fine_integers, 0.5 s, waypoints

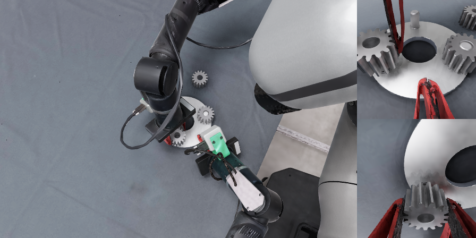R 292 -5 46, -22 7 -97, -35 -93 1, 42. L 238 -34 17, 75 -46 -48, -52 -85 0, 0. Camera 179 217 814, 16 -32 -93, -90 -44 0
29194,-521,4615,-30381,5583,3519,4231,23807,-3359,1710,23914,-6760,14216,0

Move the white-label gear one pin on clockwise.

30618,-2310,9104,-30200,5539,3463,2826,23827,-3297,1137,24194,-6787,13959,0
